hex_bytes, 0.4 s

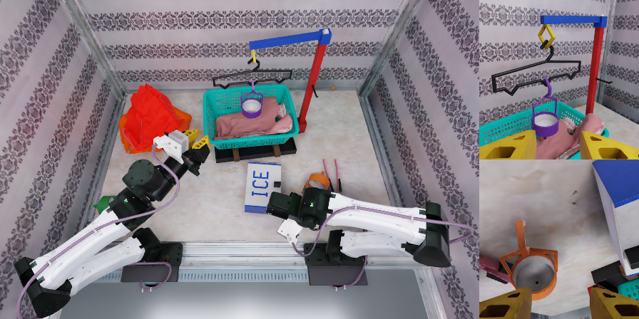R 177 810 291, 11 88 46, -86 -14 48, 34. L -110 570 395, 58 -10 81, 81 -5 -59, 26. Camera 945, -1 87 50, 100 2 0

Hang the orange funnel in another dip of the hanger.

7FD7A68078568097C5A3F800800800800800800BB0
